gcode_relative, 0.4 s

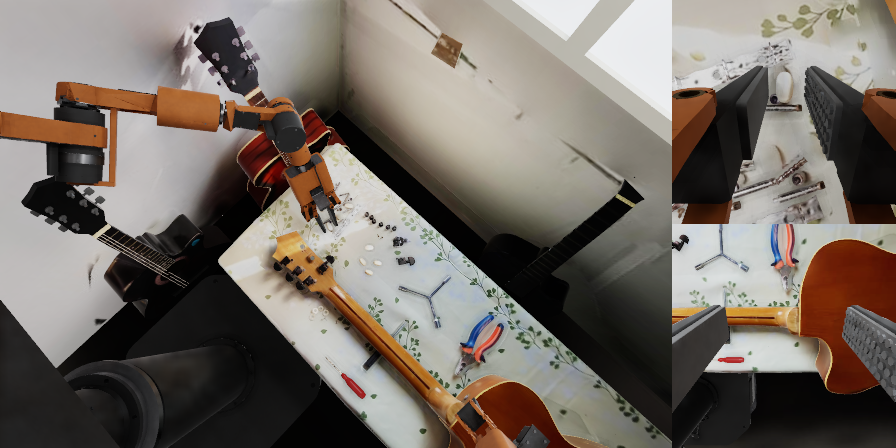R 377 -401 311, 24 2 -97, -1 -100 -2, 72. L 472 43 22, -12 -47 -88, -97 26 0, 23. Camera 318 -137 979, 17 17 -97, 70 -71 0

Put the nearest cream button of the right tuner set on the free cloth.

T2 G91 G1 X0.2 Y0.2 Z-4.0 A0.0 B0.0 C0.0 S23.0
